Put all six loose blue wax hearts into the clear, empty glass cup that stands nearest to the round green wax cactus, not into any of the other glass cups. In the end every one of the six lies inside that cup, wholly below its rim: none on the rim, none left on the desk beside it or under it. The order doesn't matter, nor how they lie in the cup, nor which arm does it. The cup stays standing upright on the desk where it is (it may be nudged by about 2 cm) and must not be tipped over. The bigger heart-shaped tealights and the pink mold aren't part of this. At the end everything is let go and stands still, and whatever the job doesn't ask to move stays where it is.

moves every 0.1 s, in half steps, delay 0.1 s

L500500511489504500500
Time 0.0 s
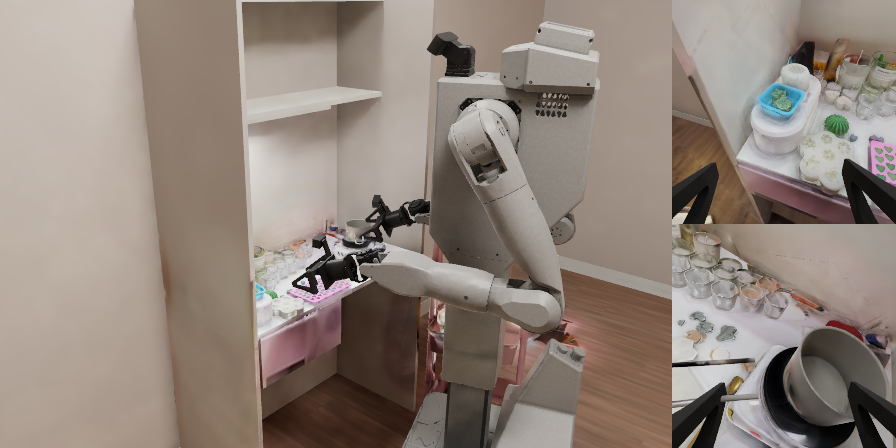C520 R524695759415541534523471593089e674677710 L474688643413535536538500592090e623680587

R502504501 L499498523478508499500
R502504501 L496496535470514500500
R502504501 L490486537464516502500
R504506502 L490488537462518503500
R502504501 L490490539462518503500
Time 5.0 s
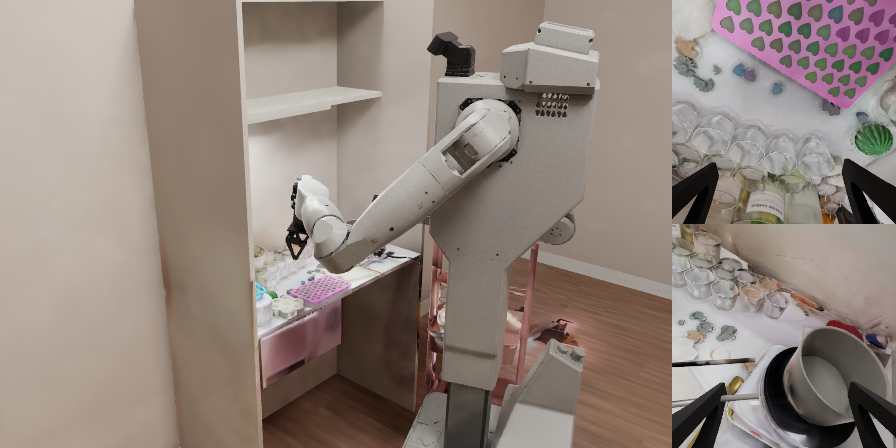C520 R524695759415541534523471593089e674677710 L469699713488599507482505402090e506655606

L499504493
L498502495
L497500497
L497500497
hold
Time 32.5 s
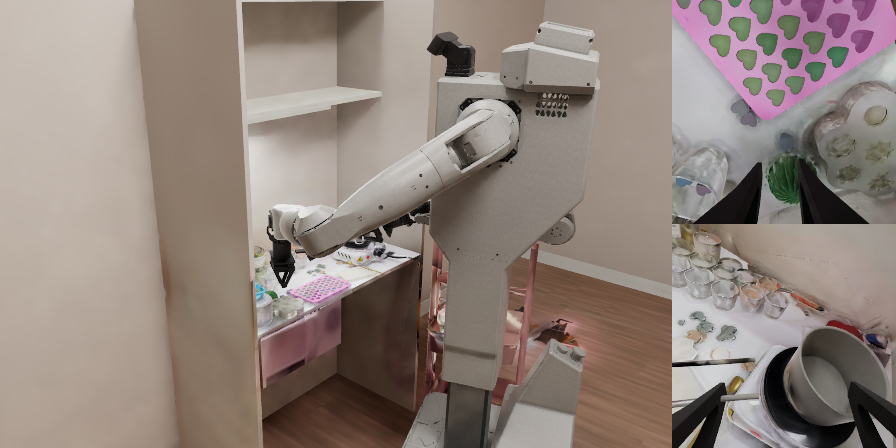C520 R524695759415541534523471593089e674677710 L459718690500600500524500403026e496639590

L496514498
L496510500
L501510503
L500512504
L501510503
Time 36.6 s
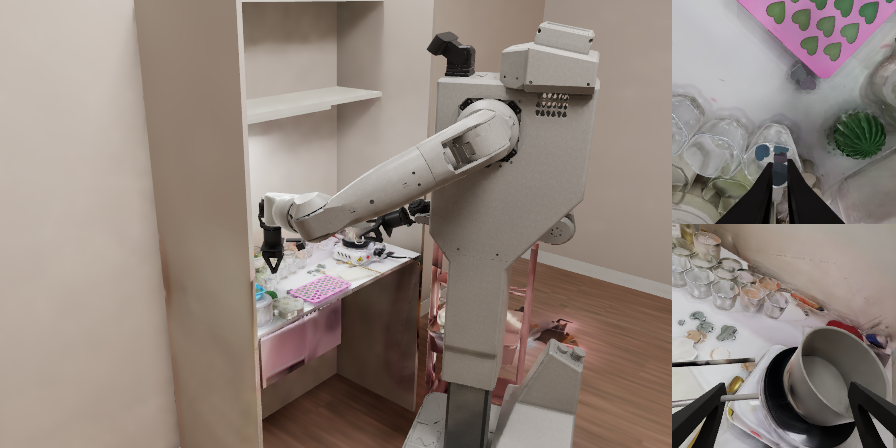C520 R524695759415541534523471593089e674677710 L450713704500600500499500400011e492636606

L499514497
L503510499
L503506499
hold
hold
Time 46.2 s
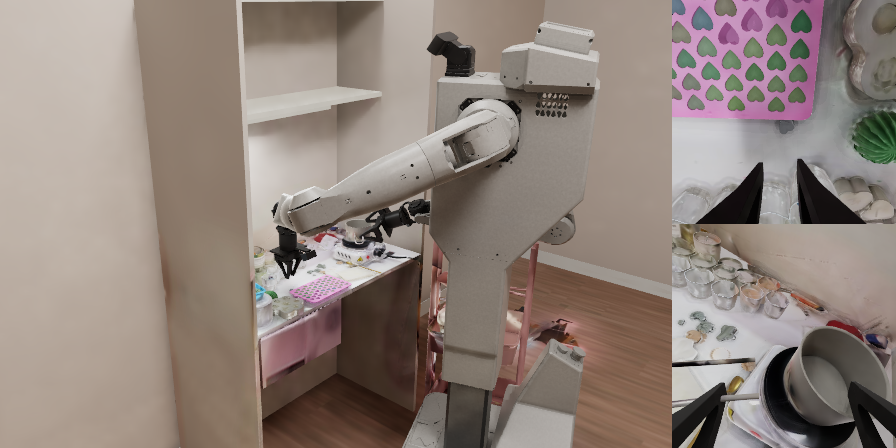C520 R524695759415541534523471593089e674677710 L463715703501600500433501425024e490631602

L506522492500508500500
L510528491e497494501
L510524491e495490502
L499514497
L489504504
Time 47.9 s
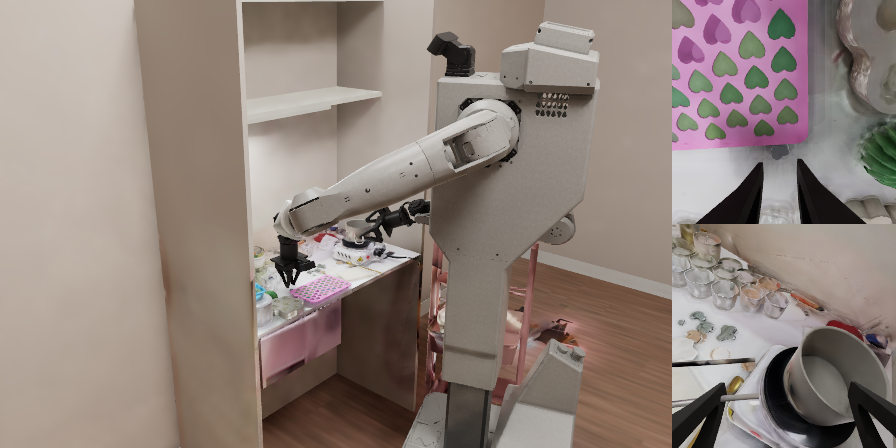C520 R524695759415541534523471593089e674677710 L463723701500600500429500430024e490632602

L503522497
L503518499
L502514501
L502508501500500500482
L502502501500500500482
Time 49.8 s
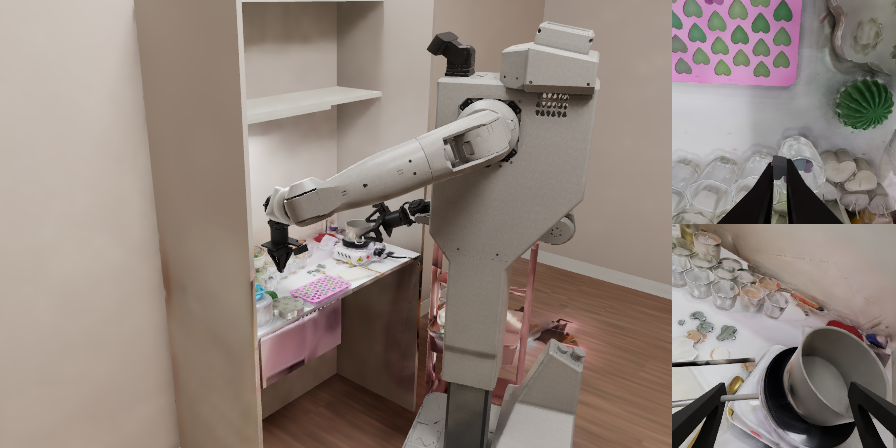C520 R524695759415541534523471593089e674677710 L453710704500600500439500421009e487626605

L473498508500494500500
L477508512500496500500
L474512510500494500500
L476510505
L486508503
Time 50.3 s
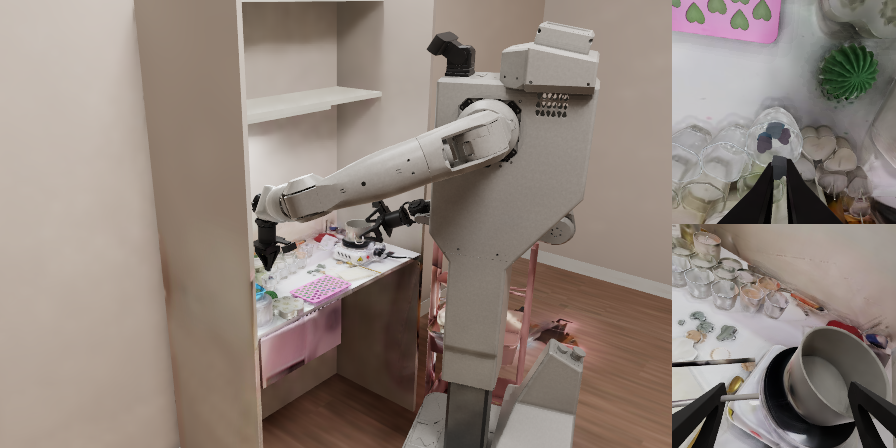C520 R524695759415541534523471593089e674677710 L445711705500600500444500417009e487626609

L495510502
L501512503
L504516502
L503518499
L501518498
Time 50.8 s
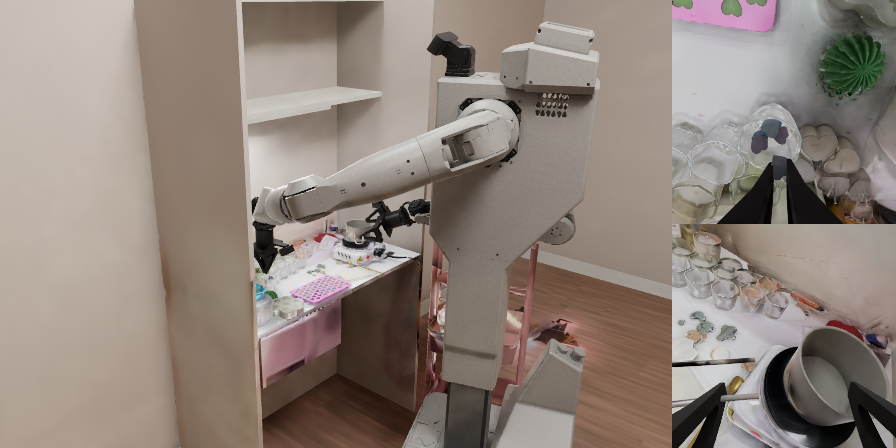C520 R524695759415541534523471593089e674677710 L443713705500600500445500417009e487627611

L503510499e498496504
L503504499e497494503
hold
L496494505
L498494504
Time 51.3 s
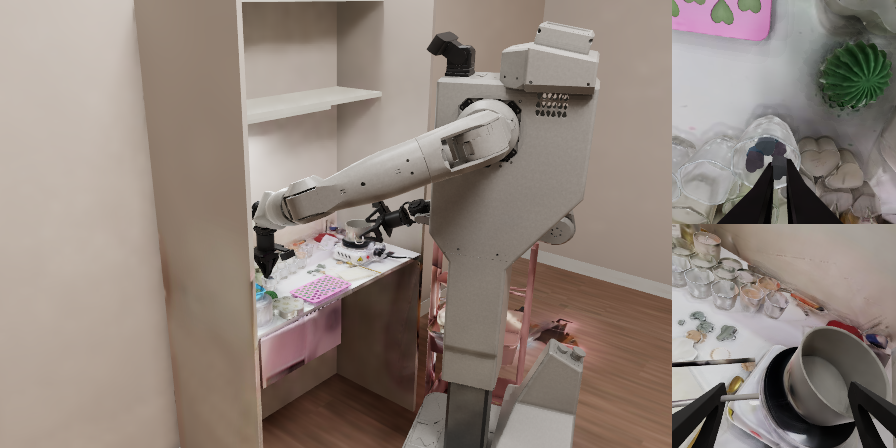C520 R524695759415541534523471593089e674677710 L444716704500600499444499417009e488627611

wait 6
L497502501
L495504502
L498504504500498500515
L501504503500500500515
L501502503500500500510
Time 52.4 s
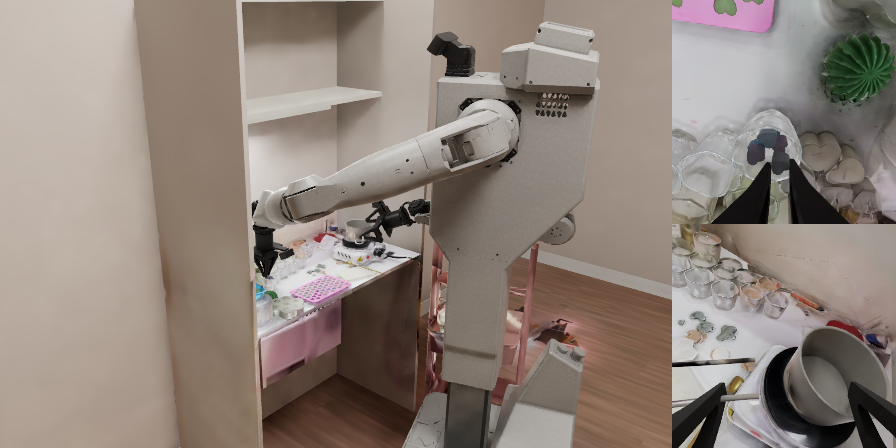C520 R524695759415541534523471593089e674677710 L443716705500600500445500417018e488627612

hold
hold
hold
L502490501
L502476501
L501456498500500500537
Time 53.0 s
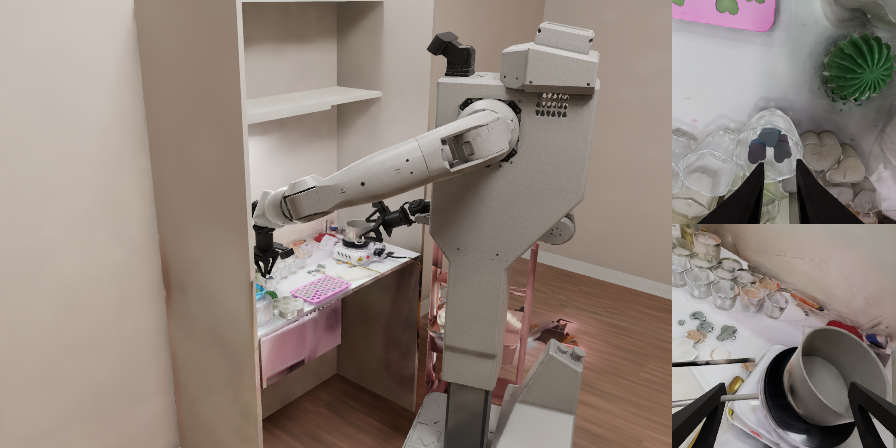C520 R524695759415541534523471593089e674677710 L444715706500600499445500417023e487626612

L497436501502500501537
L489424495502500501522
L487422494
L491440496
L494456498
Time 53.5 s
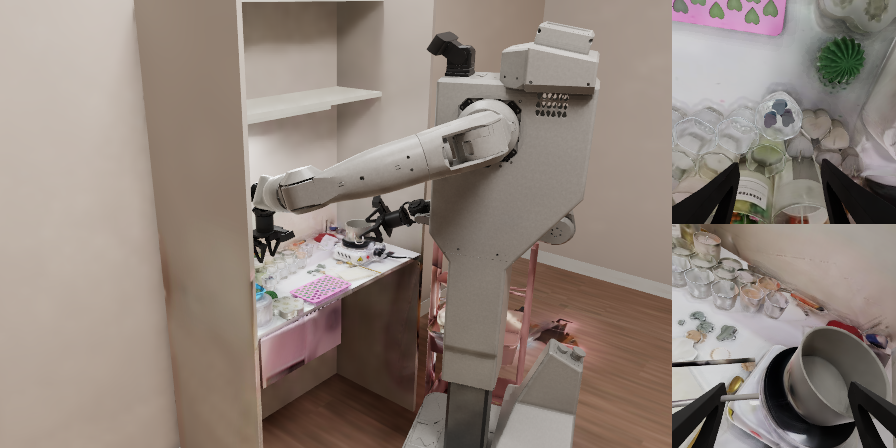C520 R524695759415541534523471593089e674677710 L444700706501600500445501417059e485620609

L497478497
L502494496
L501504494
L501504494
L501504494
L501504494
L500504496
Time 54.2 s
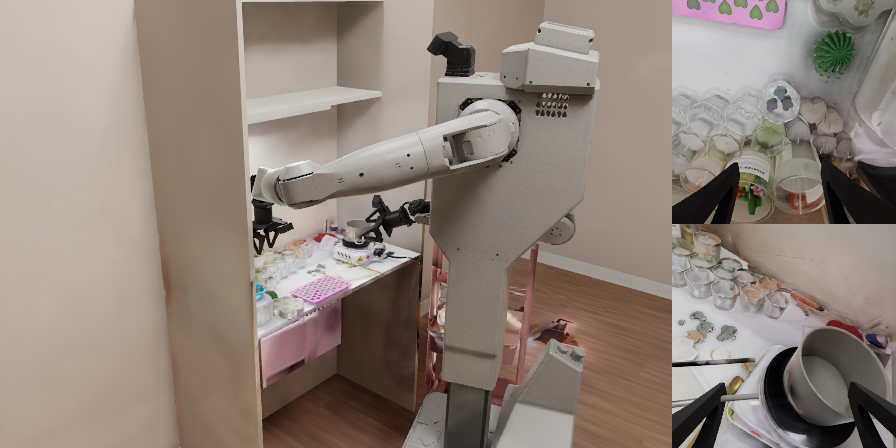C520 R524695759415541534523471593089e674677710 L443695707500600501445501417059e483617608

hold
hold
hold
hold
hold
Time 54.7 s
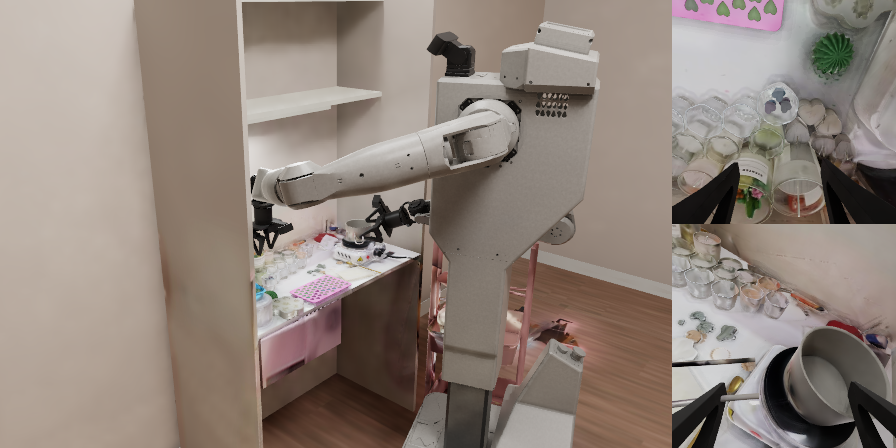C520 R524695759415541534523471593089e674677710 L443695706500600501445501417059e484617608

hold
hold
hold
hold
hold
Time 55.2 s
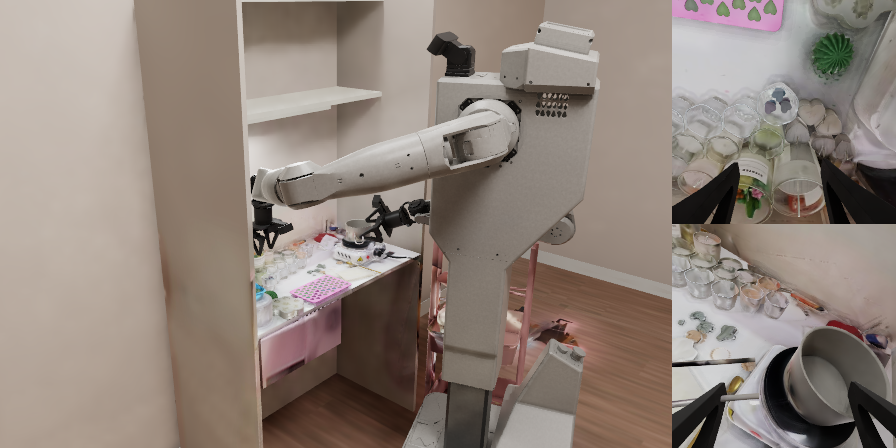C520 R524695759415541534523471593089e674677710 L443695706500600501445501417059e484617608

hold
hold
hold
hold
hold
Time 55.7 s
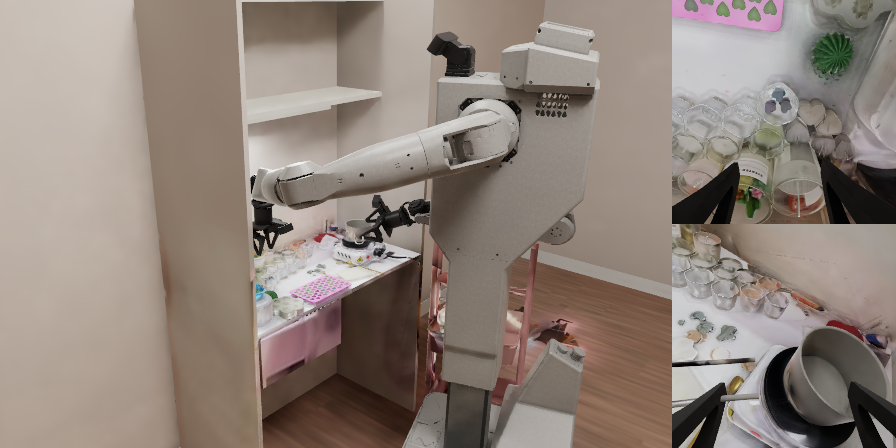C520 R524695759415541534523471593089e674677710 L443695706500600501445501417059e484617608

done
